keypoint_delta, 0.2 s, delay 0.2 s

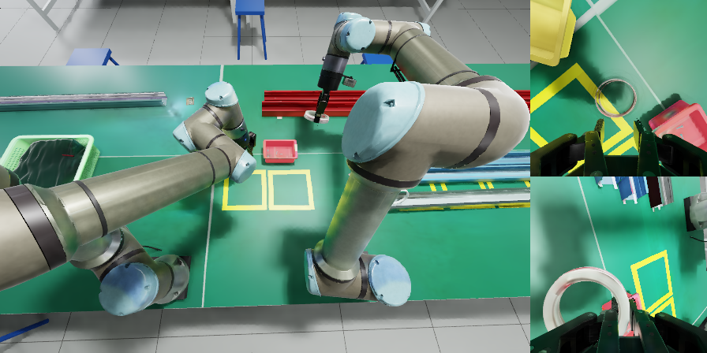R 216 607 499, -15 84 -53, -23 -55 -80, 15. L -63 669 353, 16 99 -6, 59 -4 80, 40. Camera 771, 1 93 38, 100 -1 0

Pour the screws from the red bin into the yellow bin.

R500500500497492488504508512 L537533519549474520590482501
